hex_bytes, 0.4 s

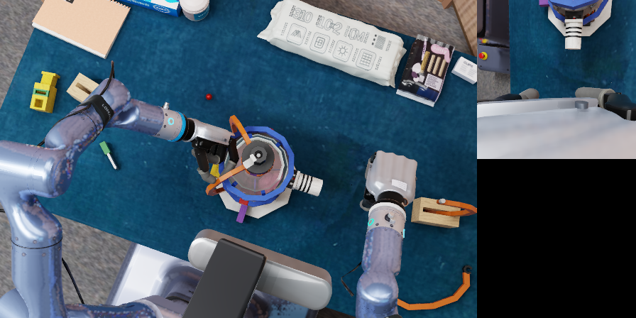R 246 1055 118, -31 95 -12, 26 20 94, 43, tips -23 75 135, -29 135 135, -29 84 76, -47 87 73, -63 88 64. L -42 1142 150, 27 19 -94, 74 58 33, 12, tips 32 90 130, 36 122 128, 36 85 76, 53 87 71, 71 91 66. Camera 1363, 0 99 17, 100 0 0

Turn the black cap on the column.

8008008008008008008368008008008008008008008008008008008008008008007CD82C7F580B7F87A9FFF800800800800800800800800800800800800800800800
